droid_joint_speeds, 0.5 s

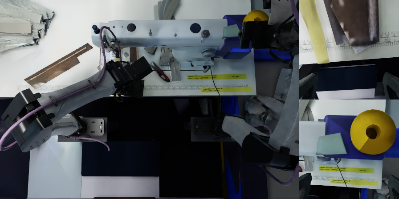R joints -12 75 90 -80 -7 -11, 273 -323 297, 44 3 -90, 2 -100 -3, 90. L joints -54 90 55 -56 -1 -49, 149 81 71, 1 2 -100, -10 -99 -2, 76. Camera 23 -21 853, 11 2 -99, 0 -100 -2

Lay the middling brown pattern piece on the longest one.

[0.00, 0.00, 0.00, 0.00, 0.00, 0.00, 0.00, 0.01, 0.09, 0.07, 0.03, 0.06, -0.24, 0.15]
